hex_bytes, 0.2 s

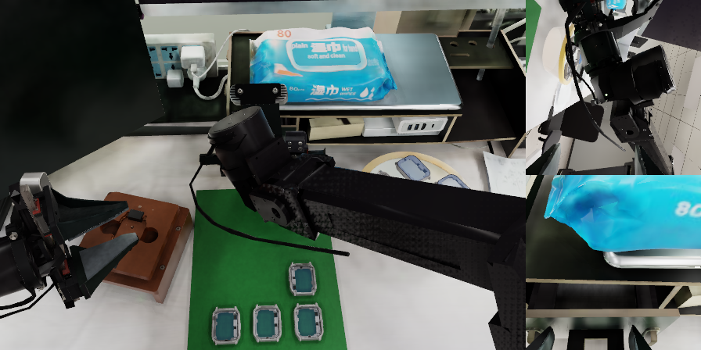R 0 514 446, 0 52 86, 100 -2 1, 45. L -151 422 243, 89 9 45, -1 -98 22, 48. Camera 604, 0 80 60, 100 0 0

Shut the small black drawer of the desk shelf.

82F7FF8508008008007C58057EF8017F0807801731
